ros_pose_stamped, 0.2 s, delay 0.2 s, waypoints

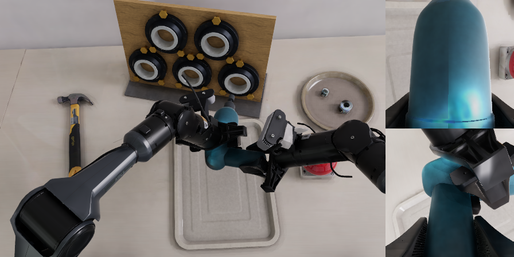R 252 -62 201, 13 74 -66, 91 -36 -23, 42. L 314 -6 153, 17 -41 -90, -7 -91 40, 66. Camera -1 0 877, 43 8 -90, 1 -100 -8
right_pose: {position: {x: 0.2515, y: -0.0615, z: 0.2008}, orientation: {x: -0.778, y: -0.474, z: -0.272, w: 0.311}}
right_gripper: {position: 0.0423}
left_pose: {position: {x: 0.3137, y: -0.0065, z: 0.1527}, orientation: {x: 0.974, y: -0.018, z: 0.092, w: 0.209}}
left_gripper: {position: 0.0655}

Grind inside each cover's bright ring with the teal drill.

right_pose: {position: {x: 0.2514, y: -0.0631, z: 0.1966}, orientation: {x: -0.780, y: -0.474, z: -0.264, w: 0.311}}
right_gripper: {position: 0.0000}
left_pose: {position: {x: 0.3155, y: -0.0069, z: 0.1509}, orientation: {x: 0.973, y: -0.014, z: 0.093, w: 0.209}}
left_gripper: {position: 0.0243}
